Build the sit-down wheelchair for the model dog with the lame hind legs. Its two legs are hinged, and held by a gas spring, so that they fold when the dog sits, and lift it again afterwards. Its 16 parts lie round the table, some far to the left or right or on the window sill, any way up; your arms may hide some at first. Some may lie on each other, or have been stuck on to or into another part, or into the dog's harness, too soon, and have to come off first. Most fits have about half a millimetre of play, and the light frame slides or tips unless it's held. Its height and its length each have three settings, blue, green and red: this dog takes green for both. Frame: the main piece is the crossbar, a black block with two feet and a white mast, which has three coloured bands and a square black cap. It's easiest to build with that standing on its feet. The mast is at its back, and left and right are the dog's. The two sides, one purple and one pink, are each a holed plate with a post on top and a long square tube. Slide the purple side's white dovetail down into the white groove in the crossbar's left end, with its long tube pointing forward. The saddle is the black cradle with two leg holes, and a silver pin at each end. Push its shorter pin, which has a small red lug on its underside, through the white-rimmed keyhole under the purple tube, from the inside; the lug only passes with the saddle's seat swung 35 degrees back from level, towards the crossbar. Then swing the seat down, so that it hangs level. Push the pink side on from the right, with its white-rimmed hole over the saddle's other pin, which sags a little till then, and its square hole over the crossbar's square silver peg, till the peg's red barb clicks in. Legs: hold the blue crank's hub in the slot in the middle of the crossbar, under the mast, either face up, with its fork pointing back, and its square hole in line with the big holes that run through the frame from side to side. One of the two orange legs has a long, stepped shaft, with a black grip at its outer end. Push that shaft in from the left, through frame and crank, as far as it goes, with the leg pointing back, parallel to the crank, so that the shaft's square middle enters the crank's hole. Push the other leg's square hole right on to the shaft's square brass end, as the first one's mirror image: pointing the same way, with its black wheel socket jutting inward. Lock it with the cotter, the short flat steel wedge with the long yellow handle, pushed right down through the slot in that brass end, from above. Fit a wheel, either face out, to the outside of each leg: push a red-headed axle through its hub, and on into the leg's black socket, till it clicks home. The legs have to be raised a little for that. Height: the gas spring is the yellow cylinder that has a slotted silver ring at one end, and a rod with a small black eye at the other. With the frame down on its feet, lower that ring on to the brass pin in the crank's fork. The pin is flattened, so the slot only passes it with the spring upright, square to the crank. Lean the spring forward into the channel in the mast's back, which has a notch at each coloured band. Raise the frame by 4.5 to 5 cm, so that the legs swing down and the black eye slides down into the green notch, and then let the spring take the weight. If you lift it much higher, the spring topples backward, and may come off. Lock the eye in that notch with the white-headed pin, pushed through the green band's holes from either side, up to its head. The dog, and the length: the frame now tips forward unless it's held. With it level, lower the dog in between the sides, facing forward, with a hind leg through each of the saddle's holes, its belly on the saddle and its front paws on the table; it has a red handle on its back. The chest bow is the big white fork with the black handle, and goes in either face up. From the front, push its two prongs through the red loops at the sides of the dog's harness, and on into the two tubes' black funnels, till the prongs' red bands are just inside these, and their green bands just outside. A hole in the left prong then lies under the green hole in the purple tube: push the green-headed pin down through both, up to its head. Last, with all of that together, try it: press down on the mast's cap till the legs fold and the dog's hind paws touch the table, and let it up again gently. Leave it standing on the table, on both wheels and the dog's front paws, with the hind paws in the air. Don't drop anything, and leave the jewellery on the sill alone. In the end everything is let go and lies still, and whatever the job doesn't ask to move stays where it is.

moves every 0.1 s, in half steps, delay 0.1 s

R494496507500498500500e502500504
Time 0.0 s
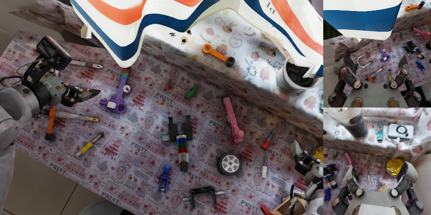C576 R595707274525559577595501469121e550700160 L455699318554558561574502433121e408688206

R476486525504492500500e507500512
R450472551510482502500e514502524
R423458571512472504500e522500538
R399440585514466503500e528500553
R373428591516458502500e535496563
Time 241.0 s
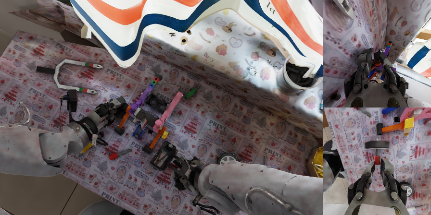C576 R510746263455587521557510581015e568618236 L474748311564543564524410536019e389656270

L498500501500500500482
L498500501500500500482
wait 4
L498502501489500509490
L497502499476500516490
L497502499471500519490
L497502499471500519490
L497500499472500520490
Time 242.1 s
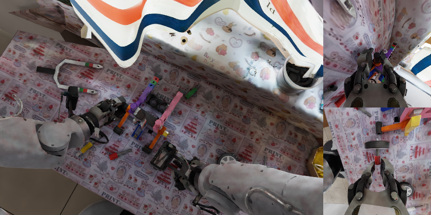C576 R510746263455587521557510581015e568618236 L474749311558562553535422552019e387650271

L499500498472498520490
L499500498472498520490
L497502499472500520490
L498500501483500511490
hold
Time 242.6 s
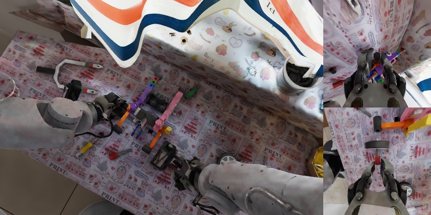C576 R510746263455587521557510581015e568618236 L473749310546581537545443569019e387645273

hold
hold
R498498505497498499490
R495498509496498500490
R492496512496498500490
R491496510
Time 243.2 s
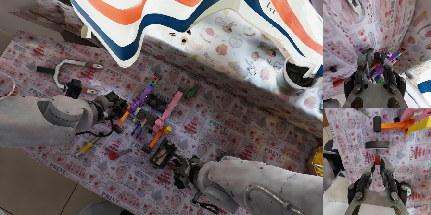C576 R510746264455588518557512582015e567618236 L473749310546581537546443569019e387645274

R488496512
R492498506e506506500
R493500503e510508498
R491500504
R490500506
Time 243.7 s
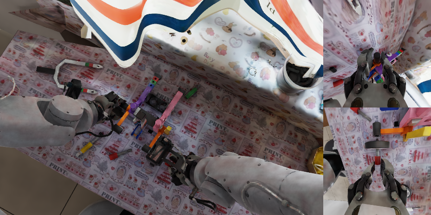C576 R508746265455588518556512582015e567619236 L473749310546581537546443569019e387645274

R492500506
R491500504
R489500505
R486502504
R485500506e504512500
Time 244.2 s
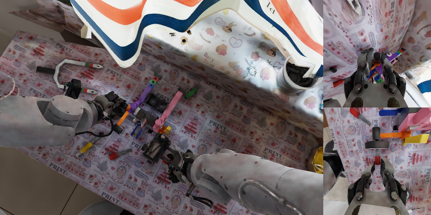C576 R505746267455588518556512582015e567620237 L473749310546581537546443569019e387645274

R487500505e508512499
R490500506
R490500506
R490500506
R488500507
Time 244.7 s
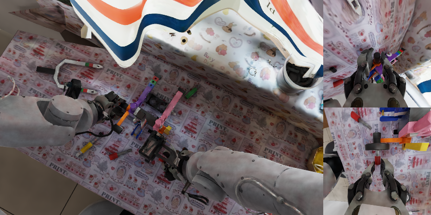C576 R503746268455588518556512582015e567622237 L473749311546581537546443569019e387645274

R488500507
R490500506
R490500506
R488500507e506512500
R490500506e510512498
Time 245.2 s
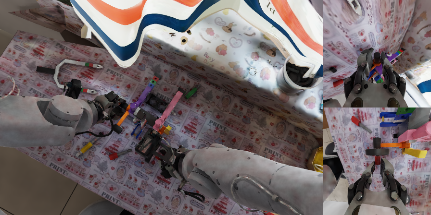C576 R501746270456588518556512582015e566623237 L473749311546581537546443569019e387645274

R494498502
R496498502
R499498498
R505498496
R505498496
hold
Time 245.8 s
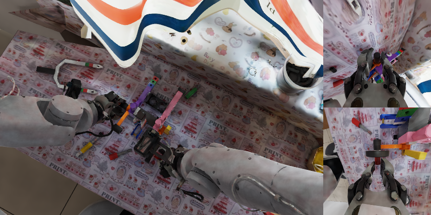C576 R501746270455588518556512582015e567624237 L473749311545581537545443569019e387645274

hold
hold
R501502497500500500514
R501502497499500498514
R499502498499500498511
hold
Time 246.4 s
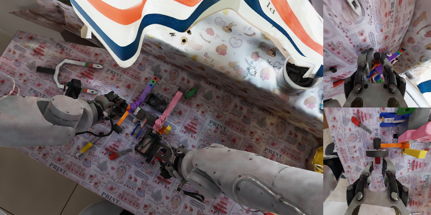C576 R501746270456588518556512582027e568623236 L473749311545581537545443569019e387645273

R511478495 L501500502510500494490
R524456490 L501498502519500488490
R546462496494498492500 L498502496521500487490
R561480501491496482500 L498502496522500485490
R570500508489494474500 L498502496511500491516
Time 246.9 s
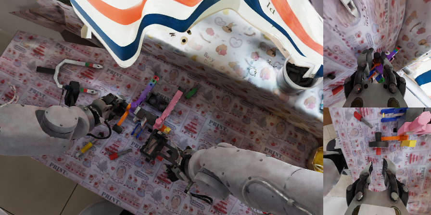C576 R509740267461591513555512582028e569617235 L473749311553569549538429559019e386646272

R573510509486492471500 L498504496502502499516
R551510509490494480500 L502500499500502500513
R554510510492494480500
R567514505487490473500
R553512508492492480500
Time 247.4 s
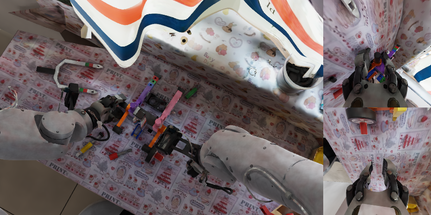C576 R526743268482598499552510585028e566614236 L473749311554568549538428558033e385647271

R550510505495494483511e501510502 L492486490
R563512496493492479511e506510500 L482474482501500502500
R556510499496494484507 L479474481
R558508493502494488540 L487484484501504508500
R566506486507492491540 L494492490504508516500
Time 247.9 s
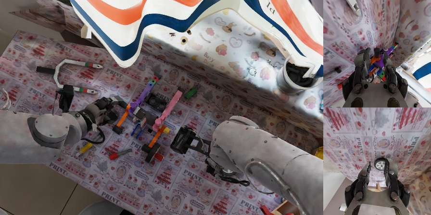C576 R540746268496600497547505588051e565614236 L469745308552570549541429557033e383643270

R575502482508492492537 L499490492506510515500
R551500488504494494518 L500492496504506509500
R521500493501500497507 L498494496507508517500
L500496496511514526500
L508492494510518528500
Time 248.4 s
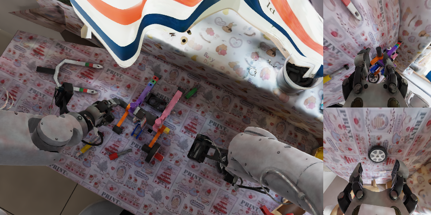C576 R549746266500600500543500590087e568612234 L468744307545575549556434550033e383642270

L509492496510518530500
L509492496512518530500
L510494494512520530500
L508494492511520528500
L507494491511520526500
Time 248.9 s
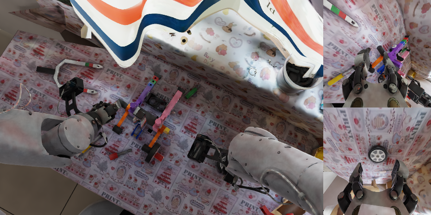C576 R549746266500600500544500590087e568612234 L468743306529581551582451530033e386644274

L505496485510522524500
L507496484509524522500
L503496481507526521500
L502496480508526518500
L501498476508528518500
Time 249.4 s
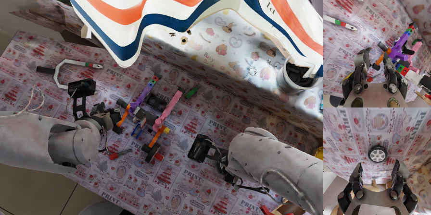C576 R549746266500600500544500590087e568612234 L468743303523582553595469507033e389644276

L501500471505530517500
L500500470504532514500
L496500469504532514500
L491500469504534514500
L494500466500536511500
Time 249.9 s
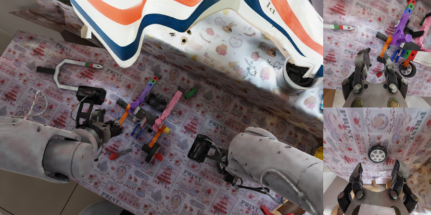C576 R549746266500600500544500590087e568612234 L467743295526583549596483477033e388642276

L491502463500536511500
L491500463502536510500
L492500460499536509500
L493502462499536509500
L491502463499536509500
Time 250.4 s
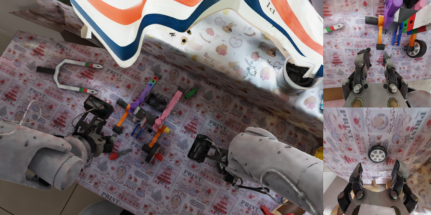C576 R549746266500600500544500590087e568612234 L465744287533586540586491449033e386637275

L491500463499536509500
L491500463501536508500
L493500462501536508500
L492502464499534509495
L495500472499528507495
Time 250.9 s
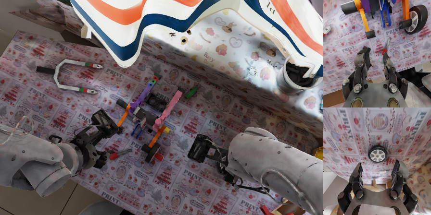C576 R549746266500600500544500590087e568612234 L463745276537589527562498421032e384633275

L495498478500522504500
L499498487501512502500
L499500487499508503500
L500500485499512503500
L500498485501514502500
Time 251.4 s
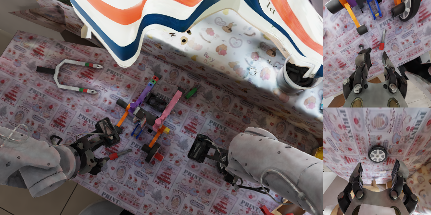C576 R549746266500600500544500590087e568612234 L462745273537590522552500414029e384631274

L498498486501512502500
L498500486499512503500
L498500486499512503500
L501498491501506502500
L502498495
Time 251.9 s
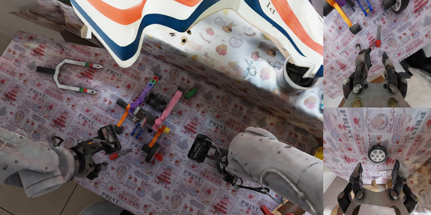C576 R549746266500600500544500590087e568612234 L461745269537591519542501409029e384631274

L503498497e495504493
Le493502494
hold
L503498497
L503498497
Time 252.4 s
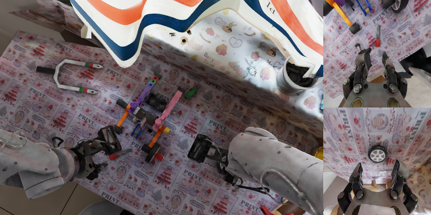C576 R549746266500600500544500590087e568613234 L462745269537591519542501409029e384631274

L504498498
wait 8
R500504500 L502504499500504500500
R498510501 L503510501
R498514501 L500514506500504500500
R497514499 L502514506500504500500
R497512499 L500510506
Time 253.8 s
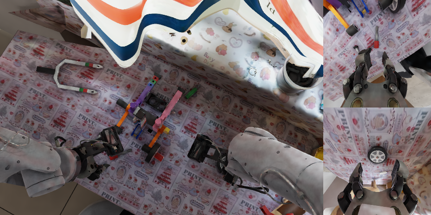C576 R549748266500600500544500590087e568614235 L463747269538591517539501408029e385632275

R497512499 L502510504500504500500
R497512499 L502512504
R497514499 L502512506500504500500
R497514499 L502512506
R497514499 L501512508
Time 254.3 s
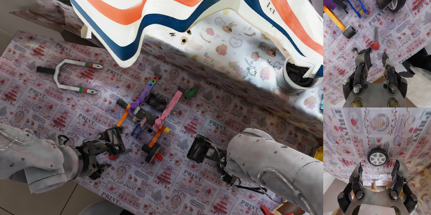C576 R549750266500600500544500590087e568616235 L464749269539591515536500407029e387633277

R498514501 L502512506
R498514501 L502512504
R499510498 L502508504
R499510498e508514499 L500510504
R500512500e508516499 L502512506
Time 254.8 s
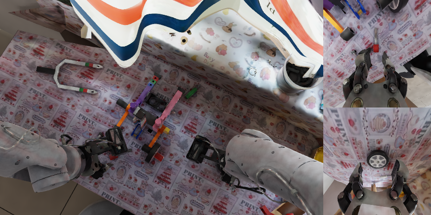C576 R549753266500600500544500590087e568618236 L465751270539591515536500407029e389635279

R496514500 L502512506
R497514499 L502512506
R497514499 L502512506
R498514501 L502514506
R498510501500498500460 L500508506502500499471
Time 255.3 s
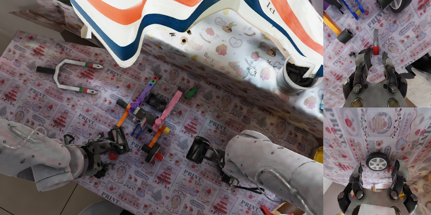C576 R549756266500600500544500590087e569621236 L466754270539591515536500407029e392636280

R497506499500498500460 L498504505503500501471
R499502498500498500460 L497502503501500502484
R499502498500498500460 L496502502500500500486
R497502499500500500460 L496502502500500500486
R499502498499500498460 L497502503500500500486
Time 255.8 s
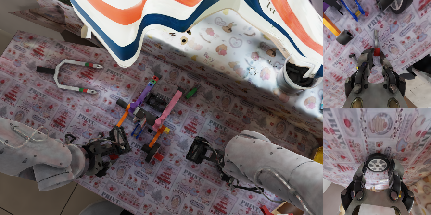C576 R549756266500600501543499590066e569622236 L466754271539591515536500407015e392637281

L497502503
L495502504
L495502504
L495502504
L495502504
L495502504
L497502503
L496502502
L496502502
R493474499501500502490 L498476501
R487446499 L502452499502502499490
R463446505501502513490 L512458493504508490490
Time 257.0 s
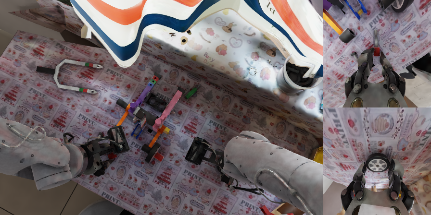C576 R548752265500600500544500590066e569619235 L466750271539591515535501406015e390635279

R440462507502502521490 L512480488505512487490
R434472503502502521490 L507492486506512489490
R434470503506502519490 L511494485507512486490
R432466504508504520490 L510500483507514486490
R432462504508504520490 L506506482506514489490
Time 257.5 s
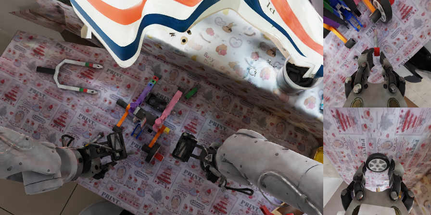C576 R532743266482598505546504589066e571613233 L469747268552584516524504403015e387634277

R456474503505502513490 L504504488503510492490
R456474503510504513490 L504502490504512490490
R444468506514508518490 L510500492507516484490
R442466500512506519490 L507502491505514487490
R442468502518506518490e508490492 L509500496506518482490
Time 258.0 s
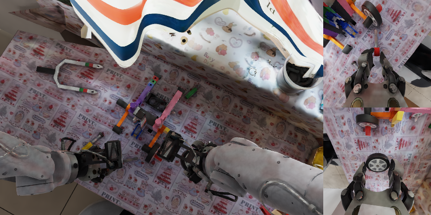C576 R519735268469594515550503587066e574611231 L471747266563576513513507401015e387635277

R437466504524508522490e510496494 L514496498506522478490
R432466498523506525490 L509498507506522478490
R433466500521506526490 L513494510504524479490
R455480495511504517490 L506498510504514488490
R452480494509500518490 L508494514502512488490
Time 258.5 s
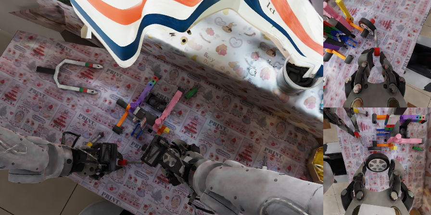C576 R504727269453581535555496583066e577612230 L474746267577563503496510401015e389636278

R440472501512500523490 L512490512499516483490
R434470497512500523490 L512492519502516484490
R462484496505500513490 L514492518503520481490
R486498493 L517488519501524476490
R497500499 L514488524503526475490
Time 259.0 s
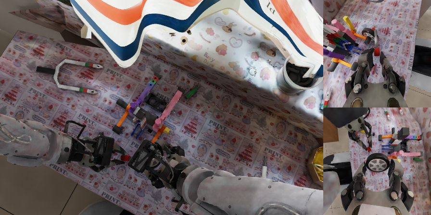C576 R494722269443571541556497583066e579615230 L477743270586550491482511402015e392638281

L514490524503526477490
L515490522502524478490
L517490521503524475490
L515490520503524475490
L513492516501522480490
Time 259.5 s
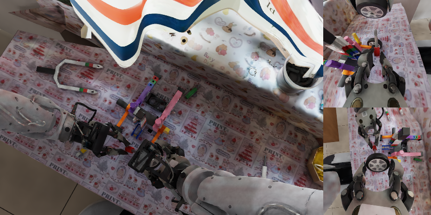C576 R494722269443571541556497583066e579616230 L480739276591528469463520409015e402644285

L512496512501516487490
L510496504501508493490
L510494498e497504497
L511490495499502498490e492500497
L511486495500502496490
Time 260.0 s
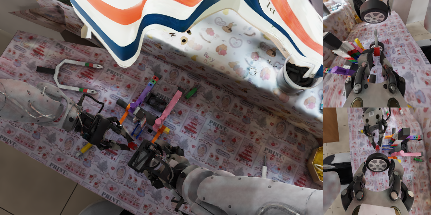C576 R494722269443571541556497583066e579616230 L482737278590523462457523413015e406648286

L510488494
L509488496499502498490
L508492499
L504496498
L504498498
